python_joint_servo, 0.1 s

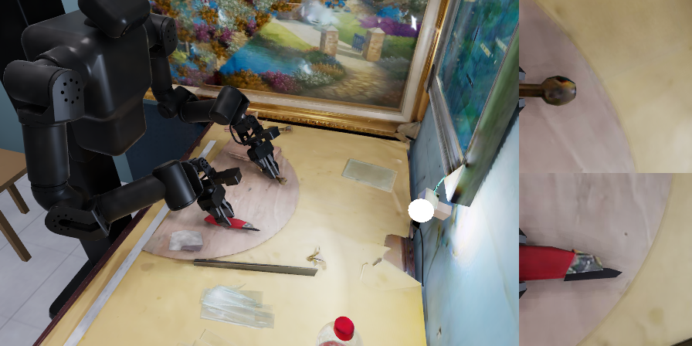R joints -1 -18 30 -117 -76 57 -73, 344 -67 43, 46 3 -89, 5 -100 -1, 31. L joints 3 14 -13 -122 -17 72 -28, 428 187 49, 57 -20 -80, -44 -89 -8, 15. Camera 638 -755 834, -21 75 -63, 96 28 1
right.servo_j([-0.025, -0.312, 0.524, -2.042, -1.329, 0.993, -1.281])
right.gripper.move(0.031)
left.servo_j([0.052, 0.247, -0.219, -2.126, -0.299, 1.249, -0.493])
left.gripper.move(0.015)

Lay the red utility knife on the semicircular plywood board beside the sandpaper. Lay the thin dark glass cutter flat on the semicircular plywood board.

right.servo_j([-0.029, -0.314, 0.534, -2.033, -1.317, 0.983, -1.270])
right.gripper.move(0.000)
left.servo_j([0.053, 0.258, -0.225, -2.115, -0.268, 1.242, -0.464])
left.gripper.move(0.000)
